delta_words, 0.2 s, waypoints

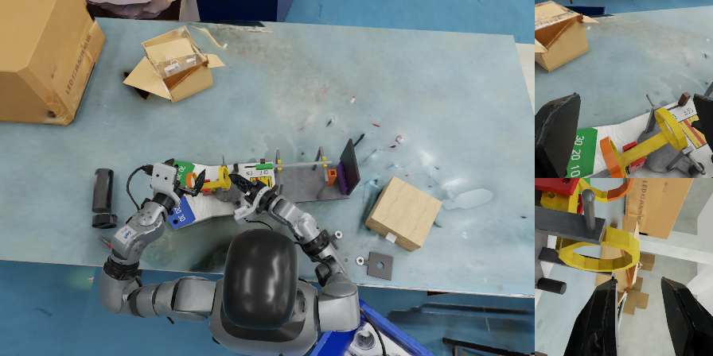R -73 846 348, -79 18 59, -23 -97 -1, 30. L -180 758 341, 33 29 90, 94 -4 -33, 80. Camera 983, 2 92 38, 100 -2 0

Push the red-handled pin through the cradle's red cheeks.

R left 6 down 3 away 3 tipright 2 open 1 L left 17 down 15 tipnear 1 ccw 5 tipright 2 close 6
